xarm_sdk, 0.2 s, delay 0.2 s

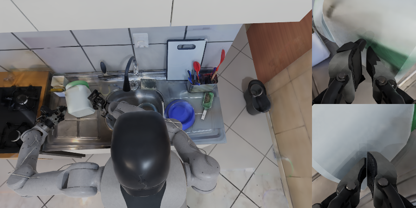R 447 348 125, 39 87 -32, 85 -47 -25, 0. L 408 511 123, 80 -55 -23, -58 -81 -7, 0. Camera 43 -48 1237, 31 -1 -95, -4 -100 0
right.set_servo_cartesian([446.8, 348.5, 124.6, -141.6, -66.2, 25.0])
right.set_gripper_position(0)
left.set_servo_cartesian([408.0, 511.1, 123.4, -162.5, -76.2, -52.6])
left.set_gripper_position(0)

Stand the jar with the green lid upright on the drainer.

right.set_servo_cartesian([437.7, 357.3, 107.7, -141.2, -66.3, 24.9])
left.set_servo_cartesian([407.2, 501.0, 108.9, -162.6, -75.9, -52.1])
